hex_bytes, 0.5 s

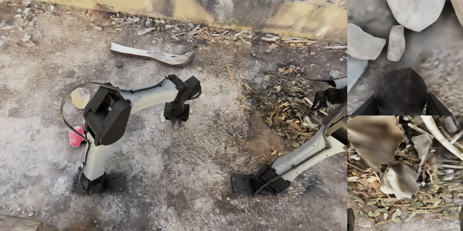R 586 601 331, 0 100 -2, 100 0 -9, 98. L -2 703 342, -1 100 1, 99 1 -12, 44. Camera 733, -2 89 46, 100 2 0

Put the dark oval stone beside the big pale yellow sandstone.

7FD8097847F98088000097FA80C7FB8027F48179F7
